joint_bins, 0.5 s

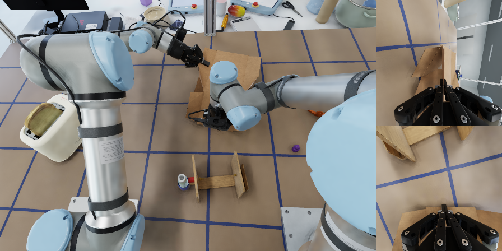R joints 114 -69 117 -138 -90 -142, 419 -42 24, 0 0 -100, 23 97 0, 1. L joints -89 -138 -74 -85 28 30, 686 13 102, -20 -88 -42, -10 -41 91, 3. Camera 1 -2 775, 49 10 -87, 6 -100 -8

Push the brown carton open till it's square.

128 126 127 131 128 128 1 129 140 116 126 129 130 0
